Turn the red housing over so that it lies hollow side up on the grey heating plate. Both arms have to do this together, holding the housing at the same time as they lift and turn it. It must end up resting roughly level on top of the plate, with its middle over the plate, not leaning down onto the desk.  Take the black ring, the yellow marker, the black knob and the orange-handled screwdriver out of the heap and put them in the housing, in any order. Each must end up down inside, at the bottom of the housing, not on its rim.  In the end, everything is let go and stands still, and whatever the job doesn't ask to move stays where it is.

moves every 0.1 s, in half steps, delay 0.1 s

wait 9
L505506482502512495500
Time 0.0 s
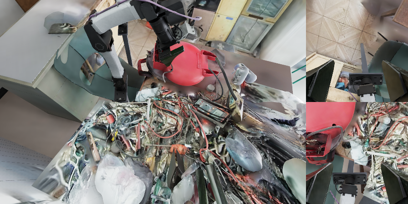C563 R520626376547588503507499400087 L509625551550586504505501400087

L511512465502524490500
L518520431506546480500
L523516404509564465500
L532518379511582451500
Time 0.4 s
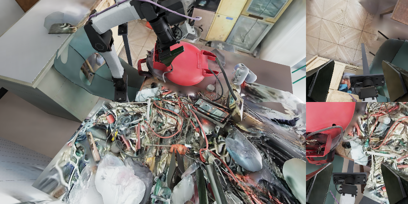C563 R520626376547588503507499400087 L510631543552585497490503401087

L540516368512590442500
L550518362511594436500
L555516358510596430500
L553514354511596425500
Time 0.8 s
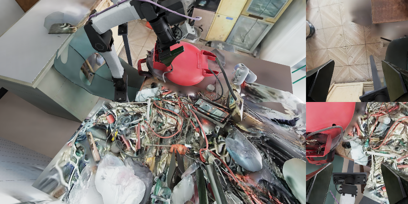C563 R520626376547588503507499400087 L512641523562574474448514415087

L552508350508596420500
L548502346507594416500
L544498343505594412500
L534496339504592406500
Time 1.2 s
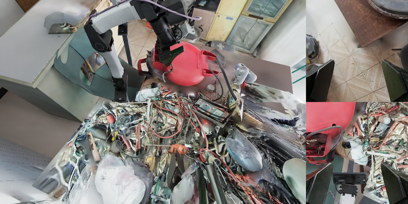C563 R520626376547588503507499400087 L515652501562558447422535448087

L526492337503590403500
L517494337502588401500
L511494338499586400500
L499490341497584394500
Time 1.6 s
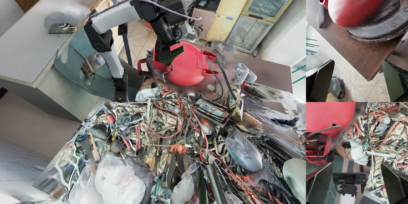C563 R520626376547588503507499400087 L516662478550542424424564486087

L489486341493582390500
L480478356488574394500
L476470373484564400500
L479456404482550414500
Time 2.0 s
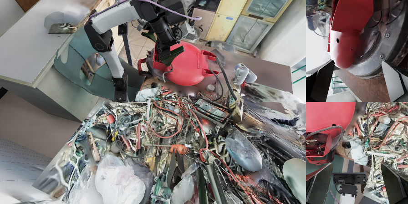C563 R520626376547588503507499400087 L514671459533529410448585509087

L479452428481540427500
L484448454484526448500
L487454471486518464500
L489460481489512476500
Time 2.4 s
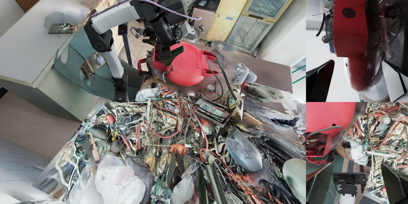C563 R520626376547588503507499400087 L513669449523516404476597511087

L492472486493508484500
L491482489495508489500
L491486489496508491500
L491490491497506493500
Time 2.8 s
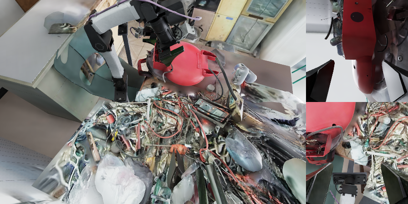C563 R520626376547588503507499400087 L512666448522513403482598509087

L495494493
L498494496
hold
hold
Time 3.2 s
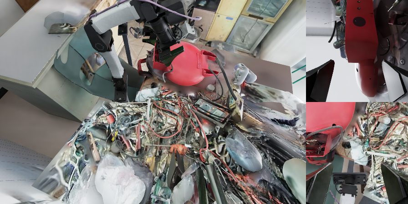C563 R520626376547588503507499400087 L511666447520512403484598508087

hold
L502502490
L501502482500502500500
L504502465500504500500
L509496452499504498500
L513496440497506497500
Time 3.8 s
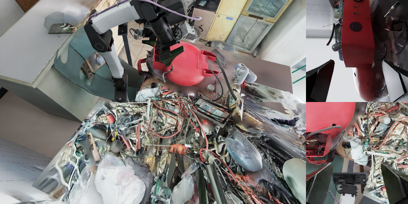C563 R520626376547588503507499400087 L511667443517512402484598509087

L515500434499508498500
L515506439499506498500
L512504444499506498500
L507506462500502500489
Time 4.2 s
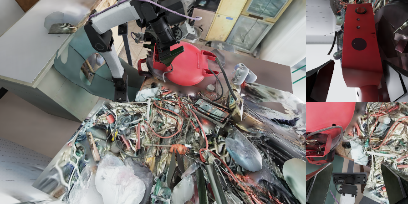C563 R520626376547588503507499400087 L512667432512510401486599509087

L507504475500500500489
L506502489500498500460
L508500494500498500460
L509498496500496500460
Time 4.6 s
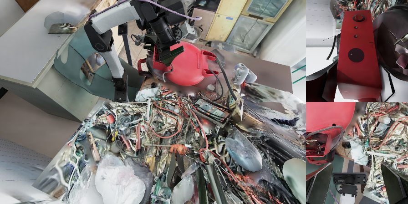C563 R520626376547588503507499400087 L512668430510510401486599509058

L510496498500496500460
L510496498500496500460
L510496498500496500460
L510496498
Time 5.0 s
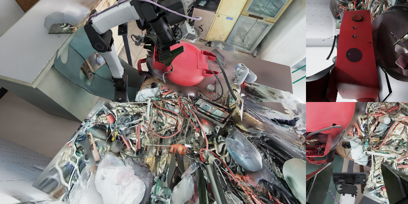C563 R520626376547588503507499400087 L512668430510510401486599509058

L508496499
L506496499
L504496500
L504496500
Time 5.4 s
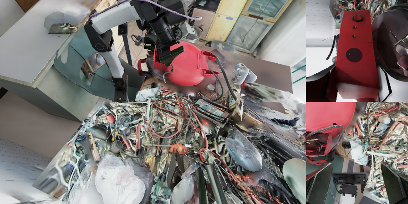C563 R520626376547588503507499400087 L512668429510511401486599509058

L503496501
L503496501
L503498501
L503498501
L503496501
L503496501
L503498501
L503498501
R513510494499488492494 L504492505500502500490
R526520490498476486494 L506486508498506501490
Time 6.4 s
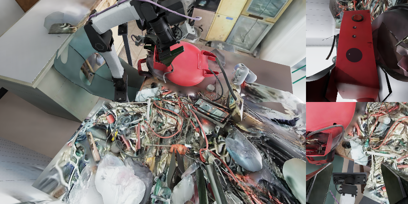C563 R521627376547588503508499400085 L512668429510511401486599509058

R548538485494454468489 L509482516498514501490
R567536479491438449491 L508478523498522501490
R585540475485420428493 L510478533496530500490
R606534477481408412500 L507478536496534495490
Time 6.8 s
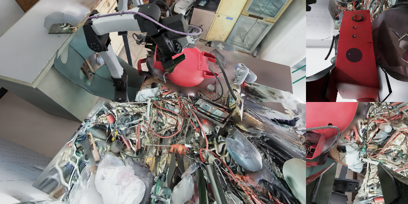C563 R525640372552584513528498404073 L514668431505511401482598510058

R614536480474402402500 L504480538495538493490
R617530483468400394500 L504484538494540492490
R611522488463402387500 L502488539493542490490
R602512492458404381500 L502492539493544488490
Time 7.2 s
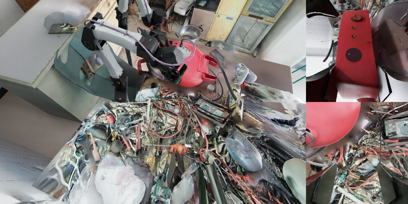C563 R534656368566568532557482420073 L517667436494510401480597511058

R589510498455408378500 L496494535492544486490
R578518503452410377500 L490496533492542486490
R559530511450416378500 L484496529492536486490
R547532517447420375500 L480496524493532488490
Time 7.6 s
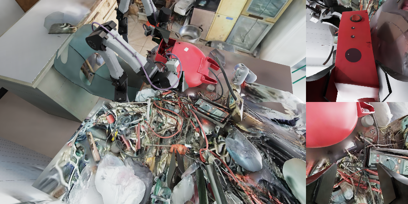C563 R545671367574537556565439454073 L521667440480508402481597512058

R533526525448428378500 L477494517493526488490
R526518528453436383500 L477494512493522490490
R515500528461450401500 L476494511493520490490
R507492525468460418500 L476494511493520490490
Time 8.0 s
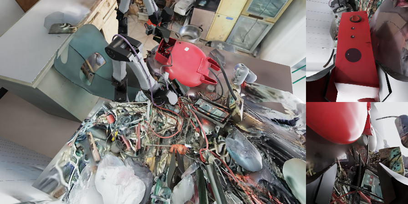C563 R549684370567516572540410483073 L521667441477509403483598513058

R501476517479472442500 L478494510492518492490
R497474512485482461500 L479492507492516492490
R497476508491488475500 L480490504493514494490
R496482506495490485500 L484490503495512493490
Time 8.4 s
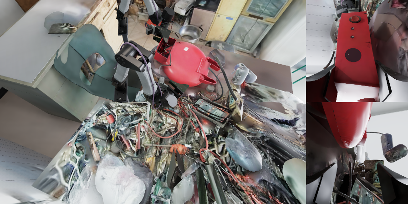C563 R550683371563510577521402495073 L520668442473508404484598513058

R496486506500492489500 L487488499495510493490
R496490506501492493500 L491488500495506493490
R497492503502494495500 L495486498495504493490
L497486497495502493490
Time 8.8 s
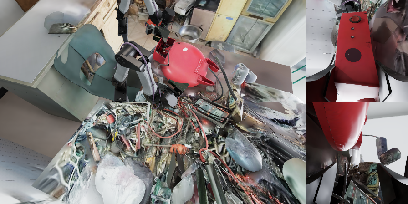C563 R550681372562508578517402496073 L519668443470507405484598513058

L497488497495502493490
R503500497 L498488496496502495490
R504500494 L501488497498500495490
R504500494 L504490498498498495490
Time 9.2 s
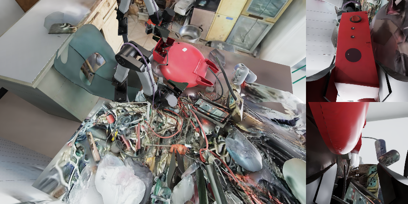C563 R549681373560507580517401496073 L518667443469507405485598512058

R503500497 L505492498498498495490
L505492498498498495490
L504492498498498495490
L504494500
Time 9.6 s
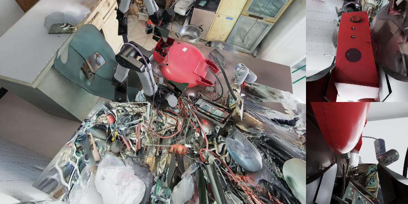C563 R550681372560507579516401496073 L518667443469506405485598511058

L504496500
hold
hold
hold
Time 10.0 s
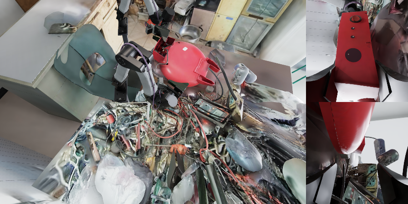C563 R550681372560506579516401496073 L518666443469506405487599511058

hold
R502510499503502507508
R502516499507502512508
R504518509507498510505
R507516521504494509500
R511506539501488502500
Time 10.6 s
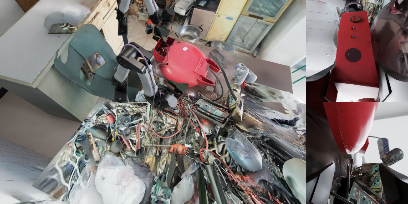C563 R550683372560507580520402493080 L518666443469506405487599511058

R511500554498484501500
R508502568499480503500
R507502569498480501500
R504502553500486500494
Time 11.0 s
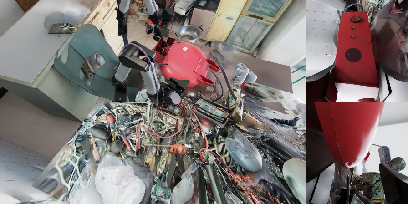C563 R551683380554507584520402495080 L519666443469506405487599511058

R500502539501490502494
R499504522501494502489
R498502516499496503489
R497502512499498503489
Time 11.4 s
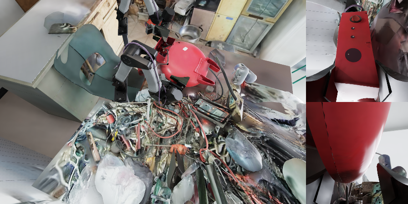C563 R552683384550507587520402496069 L519666443470506405487599511058

R499502512499498503494
R499500512
R499500512
R499500507
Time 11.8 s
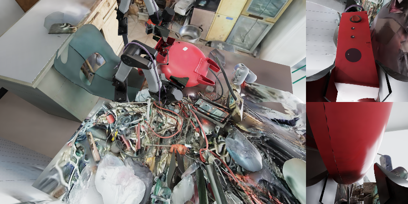C563 R552683385549507587521402496061 L519666443470506405487599511058

hold
R500496500499500498494
R502492499498500496494
R502492499498500496489
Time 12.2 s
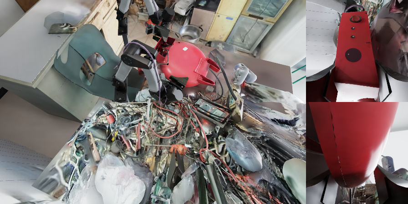C563 R551684386548507587522403496056 L519667443470506405486598511058

R502492499498500496489
R502494499499500498489
R500496500499500498489
R500498500500500500489
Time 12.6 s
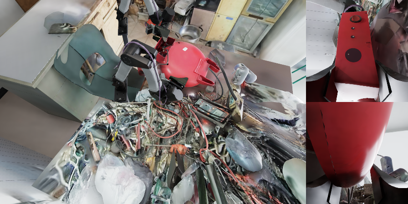C563 R551683386548507587522402496047 L519667443470506405486598511058

R500498500500500500494
R500498500500500500494
R500498500500500500494
R500498500500500500504
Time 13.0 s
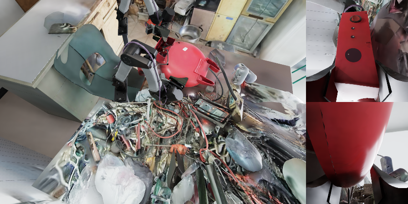C563 R552683386548507587521402497047 L519666443470506405486598511058

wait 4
R501496502 L500494500
R503492501502500504500 L502488499501500502490
R503484503502500505500 L503478501500498504490
R506478504506500508500 L505468502499498507490
R507470506507498512500 L508454503501498513490
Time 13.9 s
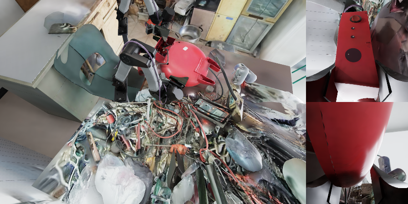C563 R552681385549507587520402497047 L519665443470506405488599510058

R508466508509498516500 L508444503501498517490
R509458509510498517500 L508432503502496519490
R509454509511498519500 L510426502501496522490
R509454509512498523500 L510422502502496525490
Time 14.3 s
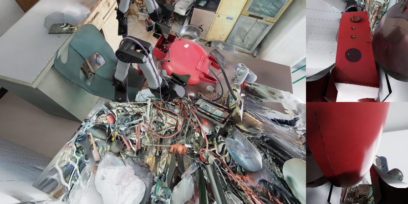C563 R553676386548507587524403495044 L520660443471504404486599509058

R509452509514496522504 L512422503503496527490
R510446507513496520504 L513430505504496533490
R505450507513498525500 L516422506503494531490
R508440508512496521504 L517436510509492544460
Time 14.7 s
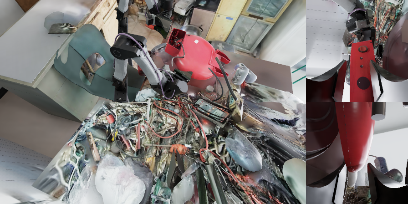C563 R555669387547508588532406491037 L520644443470499405491600502030

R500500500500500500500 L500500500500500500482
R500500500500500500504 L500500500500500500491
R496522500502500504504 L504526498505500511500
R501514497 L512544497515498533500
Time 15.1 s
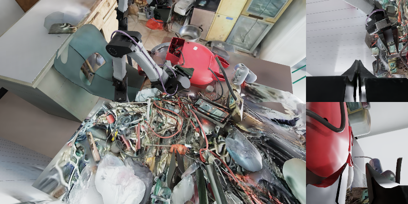C563 R556662388547507588532406491028 L518627444468494406518598488000

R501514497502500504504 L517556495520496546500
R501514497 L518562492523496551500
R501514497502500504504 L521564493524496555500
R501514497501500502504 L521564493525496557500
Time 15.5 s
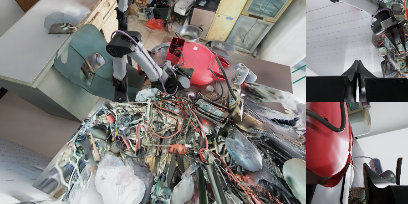C563 R556662388547507588533406491021 L518626444467494406522597486000

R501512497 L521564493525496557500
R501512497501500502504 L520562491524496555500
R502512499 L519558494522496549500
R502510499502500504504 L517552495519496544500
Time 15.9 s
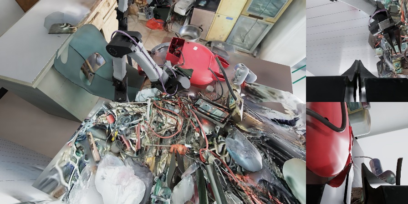C563 R556663388547508588533406491013 L518628444468495406514598490000

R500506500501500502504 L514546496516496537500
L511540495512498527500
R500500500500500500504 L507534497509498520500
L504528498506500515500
